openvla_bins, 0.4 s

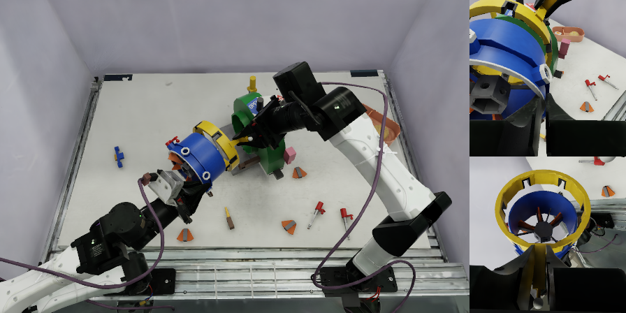R 14 -43 749, -63 12 77, 54 78 32, 12. L -71 63 744, 70 -64 33, 71 56 -43, 5. Camera 971, -2 -51 -86

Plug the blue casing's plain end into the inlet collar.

128 128 127 127 127 128 0 128 128 128 128 128 128 0
